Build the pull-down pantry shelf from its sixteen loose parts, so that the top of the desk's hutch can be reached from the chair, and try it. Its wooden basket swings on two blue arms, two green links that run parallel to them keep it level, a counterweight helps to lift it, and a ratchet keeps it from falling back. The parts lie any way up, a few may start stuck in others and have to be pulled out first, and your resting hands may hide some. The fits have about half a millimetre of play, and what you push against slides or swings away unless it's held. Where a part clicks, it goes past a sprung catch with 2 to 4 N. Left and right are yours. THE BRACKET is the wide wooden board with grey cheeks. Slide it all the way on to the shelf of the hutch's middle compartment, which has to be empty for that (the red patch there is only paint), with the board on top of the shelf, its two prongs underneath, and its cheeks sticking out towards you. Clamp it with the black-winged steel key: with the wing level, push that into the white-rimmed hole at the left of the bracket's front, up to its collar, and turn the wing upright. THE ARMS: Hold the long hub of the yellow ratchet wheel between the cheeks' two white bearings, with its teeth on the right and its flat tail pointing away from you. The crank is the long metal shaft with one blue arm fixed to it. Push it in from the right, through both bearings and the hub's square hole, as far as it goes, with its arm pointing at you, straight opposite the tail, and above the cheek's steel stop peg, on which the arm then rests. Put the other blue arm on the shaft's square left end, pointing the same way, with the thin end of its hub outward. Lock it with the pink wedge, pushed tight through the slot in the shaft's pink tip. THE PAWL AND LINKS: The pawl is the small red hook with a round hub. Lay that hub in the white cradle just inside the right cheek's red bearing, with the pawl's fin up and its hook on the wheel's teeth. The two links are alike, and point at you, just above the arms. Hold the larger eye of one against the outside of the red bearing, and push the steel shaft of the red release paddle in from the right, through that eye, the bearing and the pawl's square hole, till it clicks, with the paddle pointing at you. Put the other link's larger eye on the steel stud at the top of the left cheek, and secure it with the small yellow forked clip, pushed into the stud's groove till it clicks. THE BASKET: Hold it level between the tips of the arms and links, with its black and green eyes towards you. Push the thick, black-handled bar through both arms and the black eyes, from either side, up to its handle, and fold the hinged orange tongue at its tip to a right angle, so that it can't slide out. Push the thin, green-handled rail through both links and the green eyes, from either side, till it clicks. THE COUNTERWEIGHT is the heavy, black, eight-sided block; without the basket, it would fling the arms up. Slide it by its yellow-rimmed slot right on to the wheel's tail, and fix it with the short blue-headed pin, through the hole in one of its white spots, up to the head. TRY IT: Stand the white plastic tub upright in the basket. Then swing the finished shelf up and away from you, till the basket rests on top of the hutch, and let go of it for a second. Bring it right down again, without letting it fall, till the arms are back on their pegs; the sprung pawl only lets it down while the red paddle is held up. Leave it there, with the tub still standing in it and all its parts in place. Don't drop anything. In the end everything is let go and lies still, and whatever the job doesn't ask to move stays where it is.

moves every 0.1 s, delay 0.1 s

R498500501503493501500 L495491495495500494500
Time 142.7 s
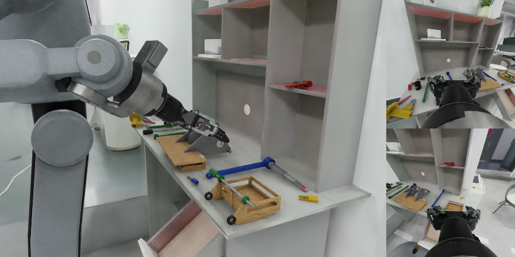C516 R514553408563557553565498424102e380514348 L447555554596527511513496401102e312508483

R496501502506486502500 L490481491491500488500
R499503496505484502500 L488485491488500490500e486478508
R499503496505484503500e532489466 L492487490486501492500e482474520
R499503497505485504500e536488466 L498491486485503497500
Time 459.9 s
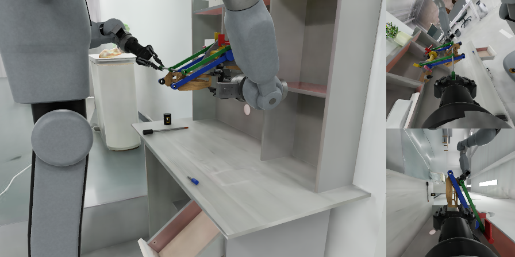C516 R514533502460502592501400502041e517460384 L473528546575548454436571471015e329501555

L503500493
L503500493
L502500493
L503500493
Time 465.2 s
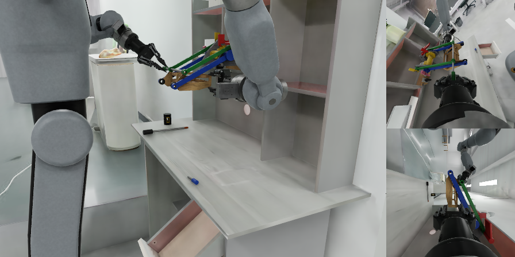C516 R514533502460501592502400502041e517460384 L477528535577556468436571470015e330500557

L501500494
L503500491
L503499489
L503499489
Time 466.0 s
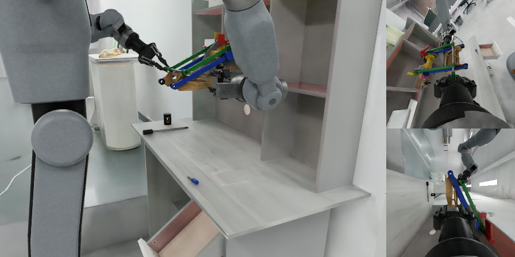C516 R514533502460502592501400502041e517460384 L480528529577556469436571470015e332498560

L503499490
L503499490
L502498491
L501499493
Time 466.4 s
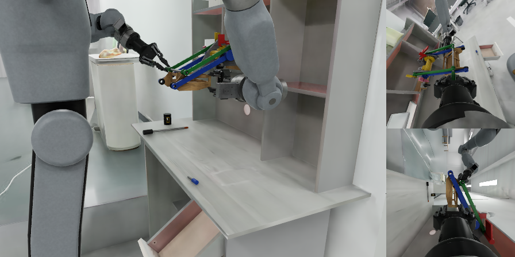C516 R514533502460502592501400502041e517460384 L481528527577556469436571470015e334497562

L501499493
L501499494
L501499494
L501499494
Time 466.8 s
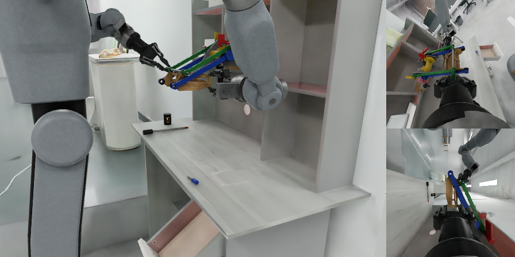C516 R514533502460502592501400503041e517460384 L482528525577556470436571470015e335496563

L500498495
L500498495
L500498495
L500498495
L500498495
L500498495
L500498495
L500498495499501499514
L500498495499501499510
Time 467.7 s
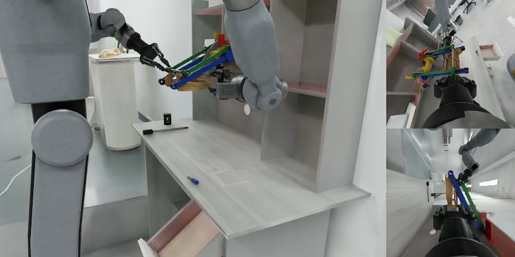C516 R514533502460502592501400503041e517460384 L482528525577556469436571470016e335496564

L499498496500501500507
hold
hold
hold
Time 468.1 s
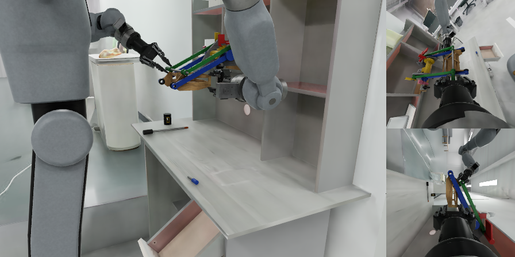C516 R514533502460502592501400502041e517460384 L482527524577556469436571470024e335497563

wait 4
L490493504
L480486508
L478485512499498499500
L478487513498497499500
L480499516495494499511
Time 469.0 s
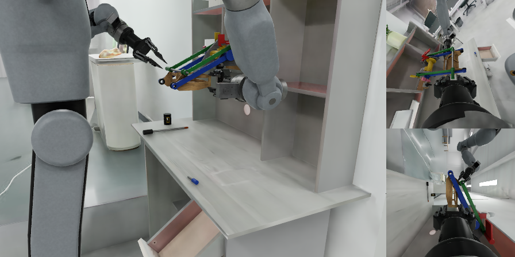C516 R514533502460502592501400502041e517460384 L473522528577555469437570468024e327503550

L482510519492491498511
L482520522489488498507
L483524525488487498500
L489518517492491499500
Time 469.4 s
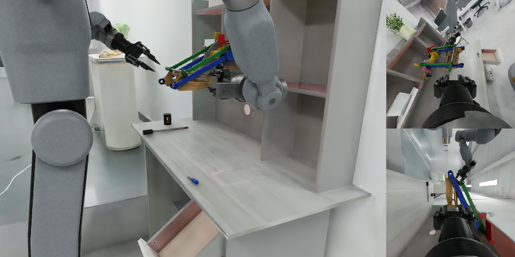C516 R514533502460502592501400502041e517460384 L467526534583549473444568452034e319508534

L490519517492491500500
L487522520490488499500
L489520517492490500500
L489520516492490500500
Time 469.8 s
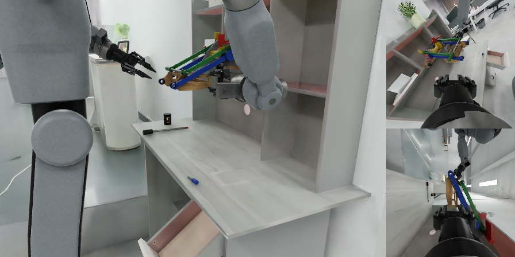C516 R514533502460502592501400502041e517460384 L462534541587545479453562436034e314510519

L487524520490487499500
L489520514493491500500
L491520511493491501500
L491524514490486501500
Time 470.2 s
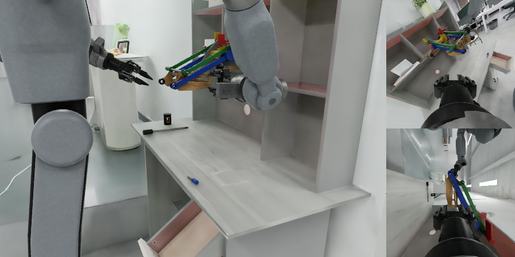C516 R514533502460502592501400502041e517460384 L458541547590542487464554424034e313511508

L489531515488484502500
L490530512488484501500
L490531511489484502500
L490532510489484503500e496493487
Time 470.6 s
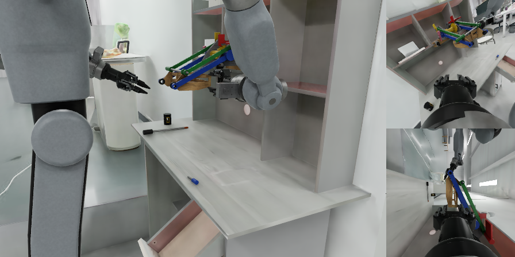C516 R514533502460502592501400502041e517460384 L454552553591542501482541410034e313512498

L491531510489485503500e495491495
L489533509489485505500
L490532511490484505500
L491530512490485505500e500500499
